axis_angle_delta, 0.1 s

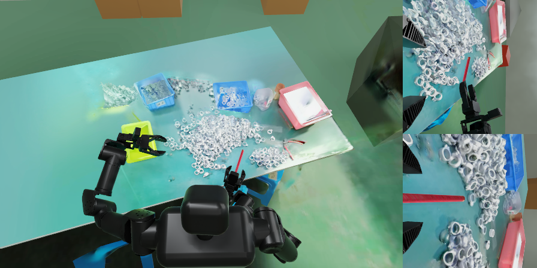R 388 -196 26, 84 -34 -43, -38 -93 0, 65. L 467 212 194, 0 -93 -38, -100 0 1, 65. Camera -86 0 1307, 49 1 -87, -1 -100 -2

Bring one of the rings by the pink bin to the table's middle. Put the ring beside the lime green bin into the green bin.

right position: 1.1 -1.3 2.2; rotation: 0.16 0.93 0.34 2.9; gripper: 6.6
left position: 0.1 2.3 -0.7; rotation: 0.23 0.48 0.85 3.9; gripper: 6.6
